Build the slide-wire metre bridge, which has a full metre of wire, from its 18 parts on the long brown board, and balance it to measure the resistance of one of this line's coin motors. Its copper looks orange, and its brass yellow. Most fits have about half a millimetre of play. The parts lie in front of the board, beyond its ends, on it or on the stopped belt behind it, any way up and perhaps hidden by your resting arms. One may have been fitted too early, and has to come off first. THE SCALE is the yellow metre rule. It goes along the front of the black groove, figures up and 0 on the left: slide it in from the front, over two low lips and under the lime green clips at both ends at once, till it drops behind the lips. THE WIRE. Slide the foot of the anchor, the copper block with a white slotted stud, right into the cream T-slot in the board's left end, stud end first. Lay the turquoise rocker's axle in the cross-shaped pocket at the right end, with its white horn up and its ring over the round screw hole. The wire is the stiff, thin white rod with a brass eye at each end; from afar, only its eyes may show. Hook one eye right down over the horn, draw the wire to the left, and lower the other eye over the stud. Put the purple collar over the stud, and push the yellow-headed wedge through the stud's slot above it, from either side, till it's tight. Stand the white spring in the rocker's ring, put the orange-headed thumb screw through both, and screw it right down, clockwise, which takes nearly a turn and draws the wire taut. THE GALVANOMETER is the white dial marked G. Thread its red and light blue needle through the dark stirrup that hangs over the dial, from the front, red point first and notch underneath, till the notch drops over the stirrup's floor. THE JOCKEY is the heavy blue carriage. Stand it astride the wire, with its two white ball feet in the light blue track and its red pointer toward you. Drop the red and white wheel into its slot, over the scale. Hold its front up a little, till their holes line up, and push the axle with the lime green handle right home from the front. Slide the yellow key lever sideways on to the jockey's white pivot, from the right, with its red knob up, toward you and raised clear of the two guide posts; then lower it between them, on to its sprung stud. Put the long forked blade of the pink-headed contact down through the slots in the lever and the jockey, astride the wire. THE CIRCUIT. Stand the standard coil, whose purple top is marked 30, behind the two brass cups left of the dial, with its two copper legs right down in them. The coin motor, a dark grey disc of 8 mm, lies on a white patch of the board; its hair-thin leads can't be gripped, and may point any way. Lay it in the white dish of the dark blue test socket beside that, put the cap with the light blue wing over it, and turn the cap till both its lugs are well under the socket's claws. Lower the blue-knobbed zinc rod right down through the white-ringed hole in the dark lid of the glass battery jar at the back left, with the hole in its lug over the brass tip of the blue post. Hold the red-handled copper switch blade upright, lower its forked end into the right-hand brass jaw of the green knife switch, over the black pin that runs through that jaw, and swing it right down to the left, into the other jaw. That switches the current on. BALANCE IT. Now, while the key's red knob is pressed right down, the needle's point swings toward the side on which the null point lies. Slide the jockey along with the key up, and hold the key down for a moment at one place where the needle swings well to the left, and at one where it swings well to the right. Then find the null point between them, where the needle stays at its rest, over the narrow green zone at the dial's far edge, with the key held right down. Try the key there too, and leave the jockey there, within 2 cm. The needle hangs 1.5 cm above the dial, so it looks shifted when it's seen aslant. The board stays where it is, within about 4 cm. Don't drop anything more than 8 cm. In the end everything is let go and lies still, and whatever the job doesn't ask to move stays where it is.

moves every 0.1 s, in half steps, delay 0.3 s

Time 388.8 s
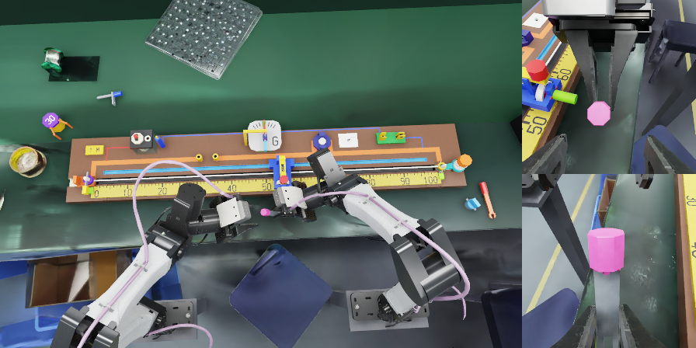C575 R510747291419552474475510596013 L498733287587546516523491403046

L521514517
L513512516
L512508517
L514508518
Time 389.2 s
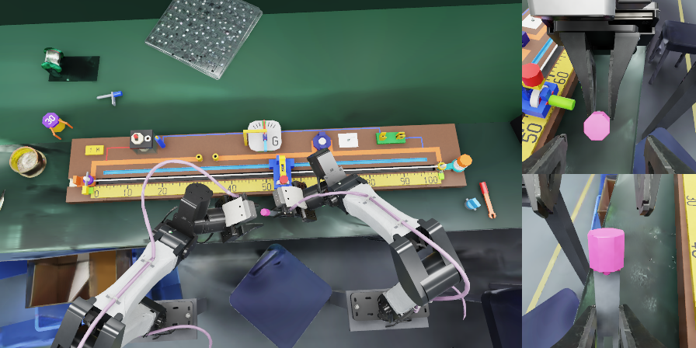C575 R510747291419552474475510596013 L501735288587546516522491403046

L518512516
L518512516
L512506517
L507502517
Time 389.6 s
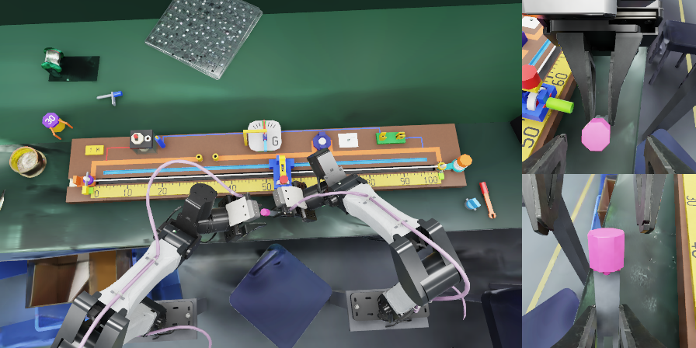C575 R510747291419552474475510596013 L503736288587546516523491403046

L505500515
L505502515
L504502514
L504502514
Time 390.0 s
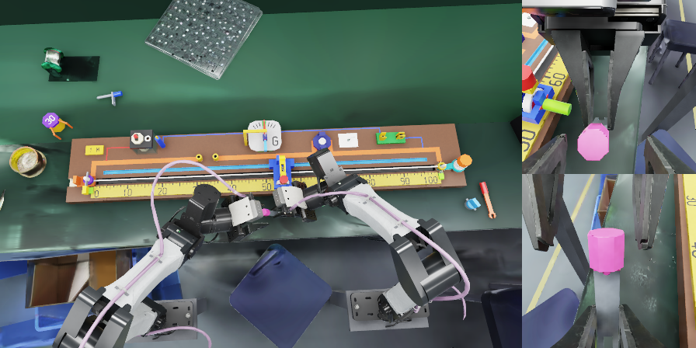C575 R510747291419552474475510596013 L504737288587547516523490403046

L505500511
L504498509
L503494507
L502494506
